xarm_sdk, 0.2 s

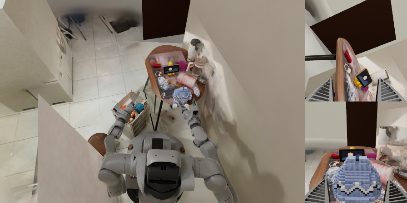R 503 -184 177, 95 14 -27, 14 -99 0, 99. L 556 185 121, 94 -32 -12, -1 -39 92, 74. Camera -135 48 1194, 52 1 -86, 5 -100 2
right.set_servo_cartesian([502.9, -183.8, 177.3, 179.8, -74.1, 8.3])
right.set_gripper_position(699)
left.set_servo_cartesian([556.2, 184.8, 121.0, 97.6, -21.7, 68.3])
left.set_gripper_position(524)

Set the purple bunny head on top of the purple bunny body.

right.set_servo_cartesian([496.0, -184.8, 175.2, 180.0, -73.6, 8.1])
right.set_gripper_position(707)
left.set_servo_cartesian([556.2, 185.1, 120.9, 97.6, -21.6, 68.3])
left.set_gripper_position(532)
